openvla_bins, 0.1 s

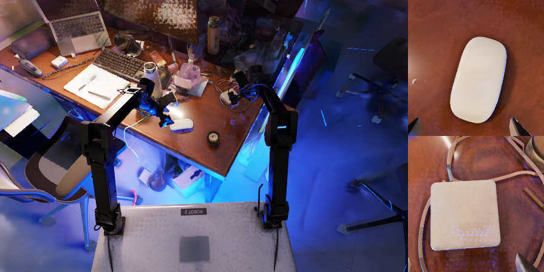R 167 -201 1091, -32 0 95, 86 -43 28, 84. L -158 -88 1011, 51 27 82, 39 77 -50, 71. Camera 886, 0 -54 -84

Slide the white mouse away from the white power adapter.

128 128 128 128 128 128 244 129 128 128 128 129 130 208
